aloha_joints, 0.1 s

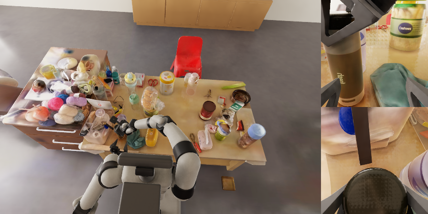R joints -65 -24 -113 -52 93 9 5, 380 268 130, 24 60 -77, 92 -39 -1, 55. L joints 51 47 0 -114 19 -40 3, 301 234 89, 99 -17 1, -17 -99 0, 72. Camera -165 -45 1263, 56 1 -83, 5 -100 2
[0.889, 0.817, 0.000, -1.995, 0.336, -0.701, 0.055, 0.80, -1.133, -0.413, -1.973, -0.910, 1.629, 0.150, 0.094, 0.61]

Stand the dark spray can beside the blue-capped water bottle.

[0.889, 0.817, 0.000, -1.995, 0.336, -0.701, 0.055, 0.80, -1.132, -0.417, -1.973, -0.904, 1.628, 0.152, 0.091, 0.86]
